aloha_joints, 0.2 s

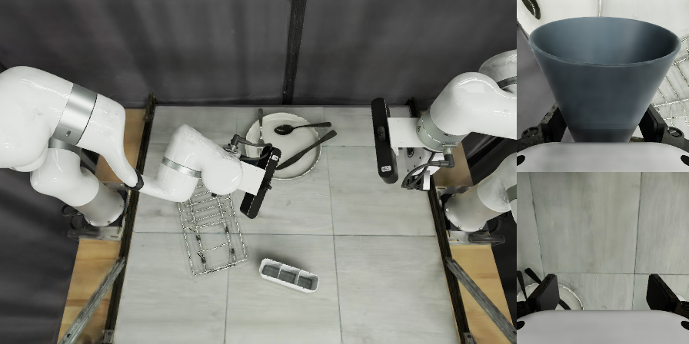R joints 0 -39 0 40 -4 79 0, 20 -264 287, 4 -4 -100, -100 0 -4, 89. L joints 11 -7 -16 43 31 61 -2, 76 166 173, 49 9 -87, -83 36 -43, 77. Camera -310 73 984, 41 0 -91, 1 -100 0
[0.190, -0.126, -0.287, 0.745, 0.533, 1.071, -0.043, 0.87, -0.003, -0.680, -0.001, 0.692, -0.064, 1.374, 0.001, 1.00]

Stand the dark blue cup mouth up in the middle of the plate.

[0.209, 0.008, -0.313, 0.849, 0.698, 1.131, -0.464, 0.40, -0.003, -0.680, -0.001, 0.692, -0.064, 1.374, 0.001, 1.00]
